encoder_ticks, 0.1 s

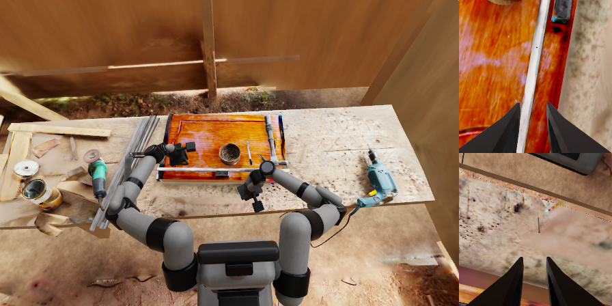R joints -35 41 -52 -106 -59 -60 -72, 354 -84 66, 1 0 -100, -32 95 0, 23. L joints -46 48 -47 -81 8 15 -66, 525 211 138, 6 -44 -90, -99 -12 -1, 27. Camera -109 20 1234, 52 -2 -85, -5 -100 -1
1655,2516,1453,842,1373,1362,1233,23,1521,2596,1518,1122,2136,2220,1298,27

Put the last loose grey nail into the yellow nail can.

1659,2515,1448,841,1360,1343,1241,24,1521,2596,1518,1122,2136,2220,1298,28
